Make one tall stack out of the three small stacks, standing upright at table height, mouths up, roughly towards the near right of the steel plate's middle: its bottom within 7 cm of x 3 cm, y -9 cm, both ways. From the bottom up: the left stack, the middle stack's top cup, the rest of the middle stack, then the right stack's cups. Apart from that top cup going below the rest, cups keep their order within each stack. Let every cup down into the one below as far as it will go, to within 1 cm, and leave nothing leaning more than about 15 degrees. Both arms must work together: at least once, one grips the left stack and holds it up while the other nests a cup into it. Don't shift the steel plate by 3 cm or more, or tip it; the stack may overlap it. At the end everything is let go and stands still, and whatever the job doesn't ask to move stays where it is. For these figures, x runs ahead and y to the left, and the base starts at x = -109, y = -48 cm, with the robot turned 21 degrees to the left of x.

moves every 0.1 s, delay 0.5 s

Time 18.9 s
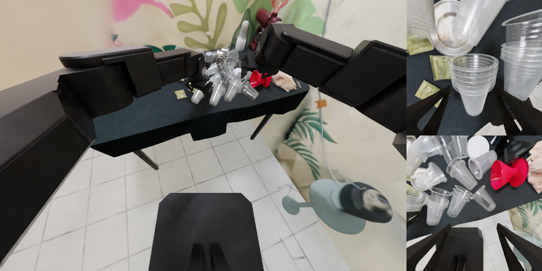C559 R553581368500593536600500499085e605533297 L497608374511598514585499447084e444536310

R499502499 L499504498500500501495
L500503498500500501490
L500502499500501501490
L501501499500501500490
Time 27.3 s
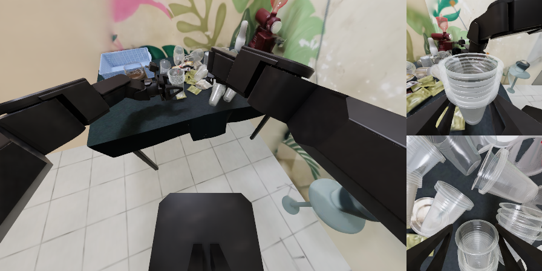C559 R524607388514594531592499460076e547539310 L478590367595507531531500405053e409549292

R499499500500500500495
R500490502507500497495
R501481504515500494505
R498477507519496493500
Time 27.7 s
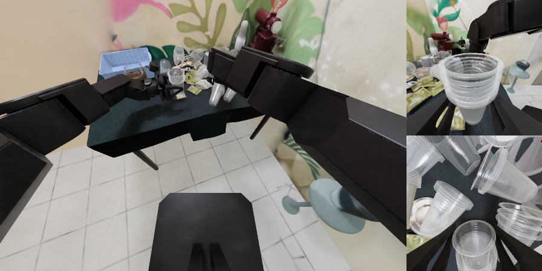C559 R525607388514594531592499460067e547539310 L478590367595507531531500405053e409549292

R503477509519497493500
R504478512518498493500
R505480513518499494500
R508482512518500494500
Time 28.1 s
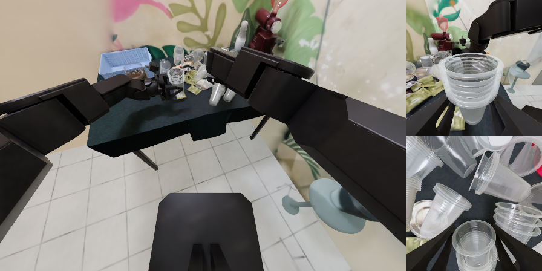C559 R525605388518591537591499458067e548540309 L478590367595507531531500405053e409549292

R509486511517500493500
R509485509517500493500
R508483508517500493500
R504477504517500494500
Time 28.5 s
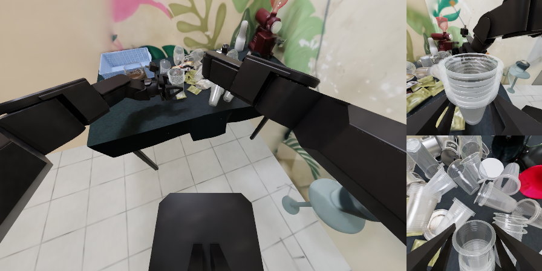C559 R525597392526576560592500460067e554545309 L478590367595507531531500405053e409549292

R505472500517500494500
R499467497515496496500
R496466495513493497500
R492464494512488499500
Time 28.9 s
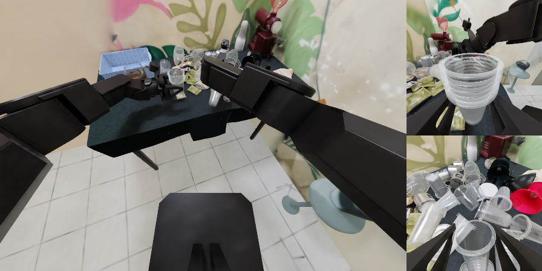C559 R526591397533555577592500461067e555550307 L478590367595506531531500405053e409549292

R486467492510483500500
R485468491509481501500
R485468490508481501500e531503494
R483469489508482501500e527503494
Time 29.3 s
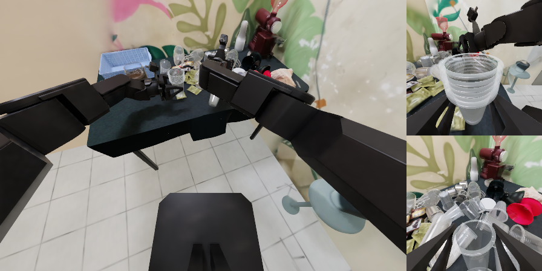C559 R526583397534537586593502462067e557553306 L478590367595506531531500405053e409549292

R482473487507482503500
R479475486508483502500
R479476485508484502500
R483486488505489501500
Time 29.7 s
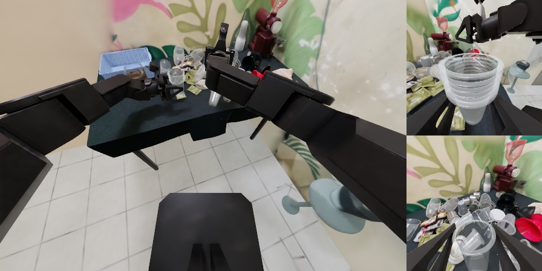C559 R520570394516524596598507482067e568553305 L478590367595506531531500405053e409549292

R484488488504490501500
R479487486506487501500
R484489488505489501500
R484490488504489501500
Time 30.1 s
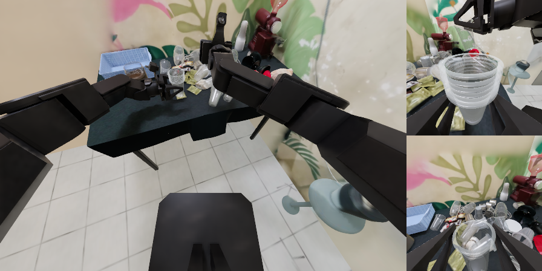C559 R509559389486513598599509513067e577554303 L478590367595506531531500405053e409549292

R480487487505487501500
R485488489505490500500
R483489488506489501500
R477489487507486501500e502502499
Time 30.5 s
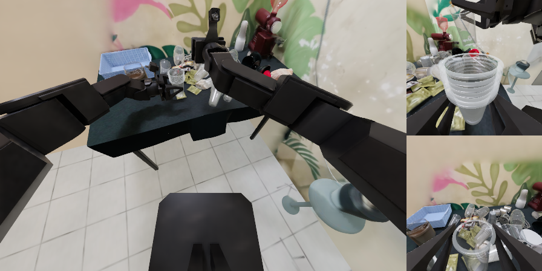C559 R499554384469506595595509531067e578554303 L478590367595506531531500405053e409549292

R487493492504491500500
R490499494504492500500
R484500492505489501500
R487505495504491500500
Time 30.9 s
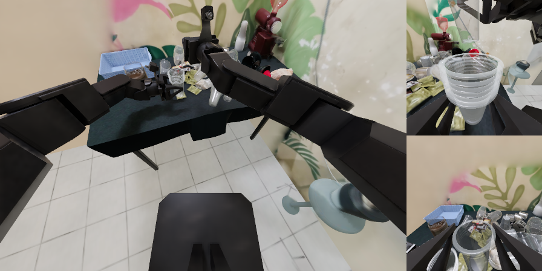C559 R489551379453500588588509547067e579555302 L478590367595506531531500405053e409549292

R496506501501497499500
R494506500501497499500
R491504497502495500500
R491505497501495499500
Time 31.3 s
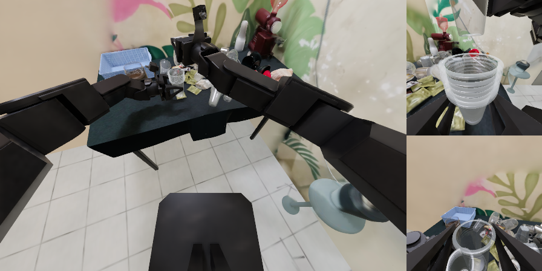C559 R481547373437492578577507563067e579555302 L478590367595506531531500405053e409549292

R492504498501496499500
R493502499502497500500
R493502499502497500500
R493502499502496499500
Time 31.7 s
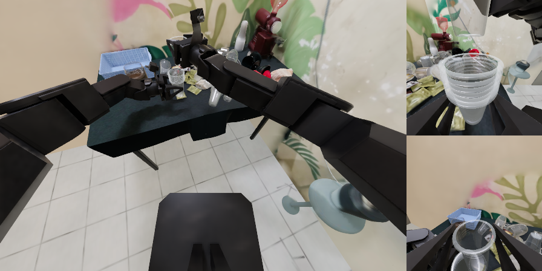C559 R477548371431489572572505570067e579555302 L478590367595506531531500405053e409549292

R494502500501497499500
R497501502
R498499502
R499498502
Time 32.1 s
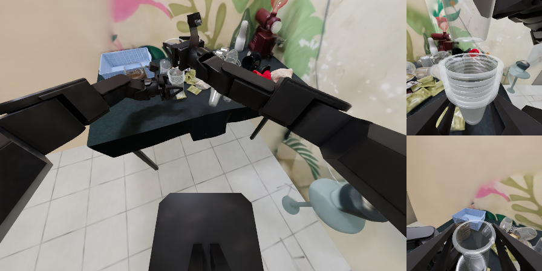C559 R474549369427487567567504574067e578555302 L478590367595506531531500405053e409549292

R500499502
R500499502
R500498502
R500499502
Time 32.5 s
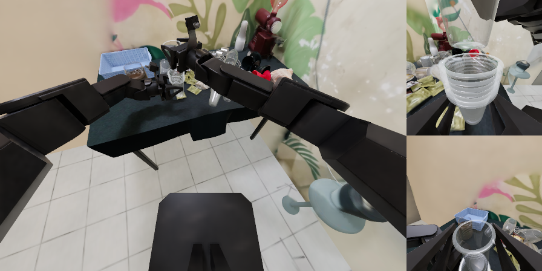C559 R472550368425486564564504576067e577555302 L478590367595506531531500405053e409549292

R500498501
R499497501
R499497500
R500497500
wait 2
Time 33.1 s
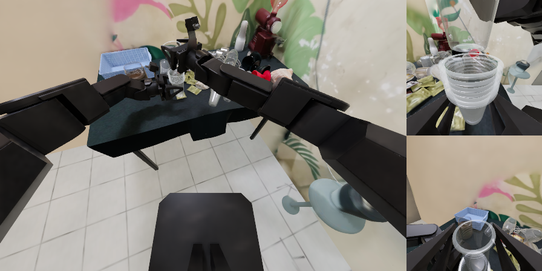C559 R472551368425487564565503576067e577555302 L478590367595506531531500405053e409549292

hold
R499502499498499502500
R498505498495499505500
R499507500496500504500
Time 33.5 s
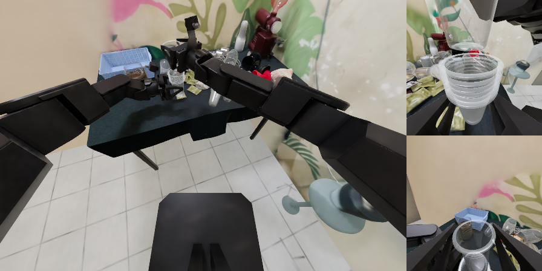C559 R472550369425487564565503576067e577555303 L478589367595506531531500405053e409549292

R500509500497500502500
R502519500
R503526501
R502534501
R502534501
R500532500
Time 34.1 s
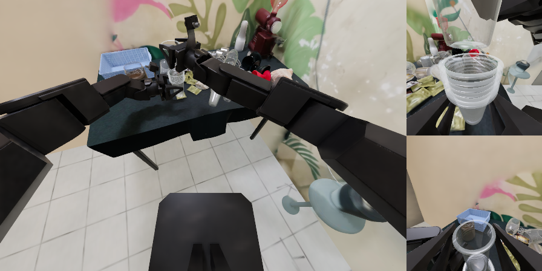C559 R471550368424485563563507577067e576556303 L478589367595506531531500405053e409549292

R500526499
R500522500
R500519499
R500518499e497512494
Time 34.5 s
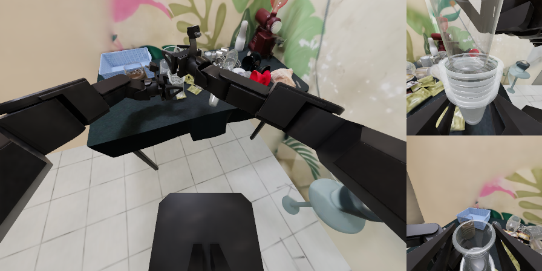C559 R472556368424485564563509577067e576558301 L478589367595506531531500405053e409549292

R500518498e497512494
R501518499
R501515500
R501513500
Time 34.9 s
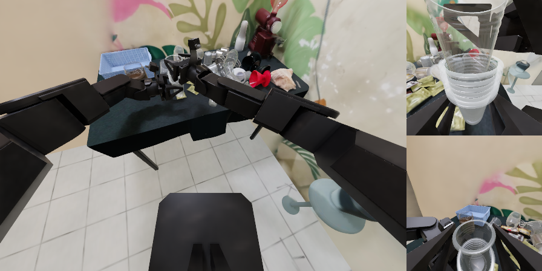C559 R472562369424485564563509577067e575561300 L478589367595506531531500405053e409549292

R500511498
R500509498
R501508499
R501507499
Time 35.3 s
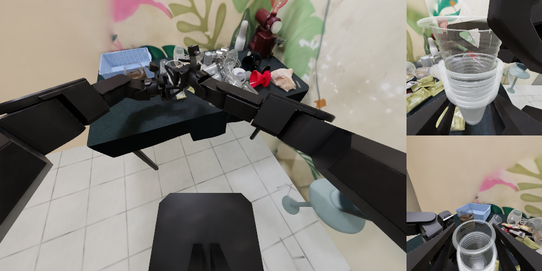C559 R471566368424486563563509577067e574563299 L478589367595506531531500405053e409549292

R501508499
R500506498
R500503499
hold
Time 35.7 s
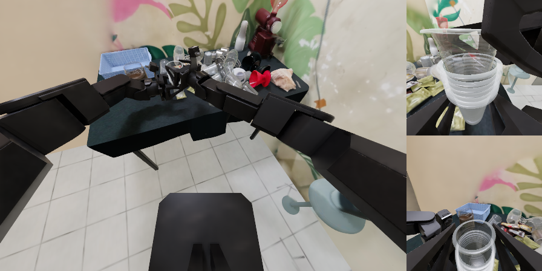C559 R471567369424486564563509577067e574563299 L478589367595506531531500405053e409549292

hold
hold
R500501500500500500528
R500501500500500500528
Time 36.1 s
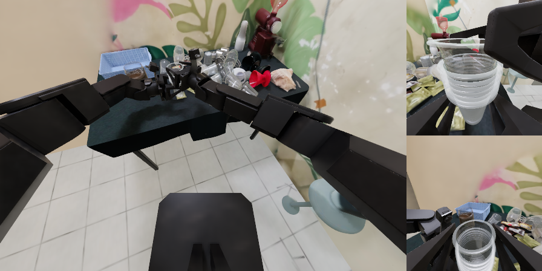C559 R472569368424486564563509577067e574564299 L478590367595507531531500405053e409549292

R500501500500501500518
hold
R499497499
R499497499
R499497499
